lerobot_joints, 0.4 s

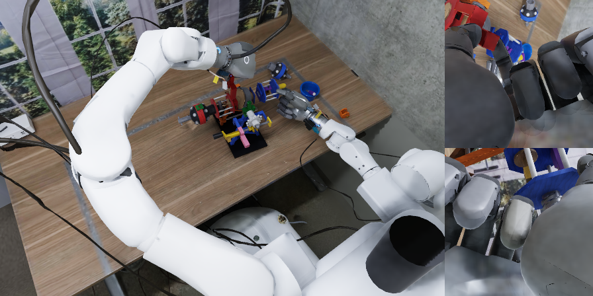R joints -80 -13 15 -108 46 -6 20, 507 -266 194, 50 78 37, -75 17 64, 67, tips -67 -116 238, -68 -200 238, -24 -130 145, -1 -129 144, 15 -131 138. L joints -60 30 107 -90 47 -44 13, 522 -89 364, 59 -7 -81, -10 -99 1, 12, tips -51 158 218, -52 178 219, -26 152 124, -7 162 127, 13 158 114. Camera -15 290 1093, 42 -27 -87, -54 -84 0
{"right_j1.pos": -80.2, "right_j2.pos": -13.2, "right_j3.pos": 14.6, "right_j4.pos": -107.8, "right_j5.pos": 46.0, "right_j6.pos": -6.4, "right_j7.pos": 19.6, "right_grip.pos": 70, "right_thumb_x.pos": -67.3, "right_thumb_y.pos": -116.5, "right_thumb_z.pos": 238.1, "right_index_x.pos": -67.6, "right_index_y.pos": -199.8, "right_index_z.pos": 238.0, "right_middle_x.pos": -24.3, "right_middle_y.pos": -130.2, "right_middle_z.pos": 144.8, "right_ring_x.pos": -1.3, "right_ring_y.pos": -129.1, "right_ring_z.pos": 144.3, "right_little_x.pos": 15.1, "right_little_y.pos": -131.5, "right_little_z.pos": 138.4, "left_j1.pos": -59.9, "left_j2.pos": 30.3, "left_j3.pos": 107.1, "left_j4.pos": -90.1, "left_j5.pos": 47.4, "left_j6.pos": -44.4, "left_j7.pos": 12.8, "left_grip.pos": 13, "left_thumb_x.pos": -51.1, "left_thumb_y.pos": 157.8, "left_thumb_z.pos": 218.3, "left_index_x.pos": -51.9, "left_index_y.pos": 178.0, "left_index_z.pos": 218.6, "left_middle_x.pos": -25.7, "left_middle_y.pos": 152.1, "left_middle_z.pos": 124.4, "left_ring_x.pos": -7.4, "left_ring_y.pos": 162.0, "left_ring_z.pos": 127.1, "left_little_x.pos": 13.5, "left_little_y.pos": 157.7, "left_little_z.pos": 113.7}

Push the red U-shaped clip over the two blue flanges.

{"right_j1.pos": -80.2, "right_j2.pos": -13.2, "right_j3.pos": 14.6, "right_j4.pos": -107.8, "right_j5.pos": 46.0, "right_j6.pos": -6.4, "right_j7.pos": 19.6, "right_grip.pos": 26, "right_thumb_x.pos": -67.5, "right_thumb_y.pos": -116.1, "right_thumb_z.pos": 238.1, "right_index_x.pos": -67.4, "right_index_y.pos": -199.3, "right_index_z.pos": 238.0, "right_middle_x.pos": -24.3, "right_middle_y.pos": -130.2, "right_middle_z.pos": 144.8, "right_ring_x.pos": -1.3, "right_ring_y.pos": -129.1, "right_ring_z.pos": 144.4, "right_little_x.pos": 15.1, "right_little_y.pos": -131.5, "right_little_z.pos": 138.4, "left_j1.pos": -57.8, "left_j2.pos": 20.5, "left_j3.pos": 105.3, "left_j4.pos": -81.5, "left_j5.pos": 48.4, "left_j6.pos": -45.3, "left_j7.pos": 15.6, "left_grip.pos": 0, "left_thumb_x.pos": -51.0, "left_thumb_y.pos": 157.9, "left_thumb_z.pos": 218.2, "left_index_x.pos": -51.8, "left_index_y.pos": 177.8, "left_index_z.pos": 218.5, "left_middle_x.pos": -25.7, "left_middle_y.pos": 152.1, "left_middle_z.pos": 124.4, "left_ring_x.pos": -7.4, "left_ring_y.pos": 162.0, "left_ring_z.pos": 127.1, "left_little_x.pos": 13.5, "left_little_y.pos": 157.7, "left_little_z.pos": 113.7}
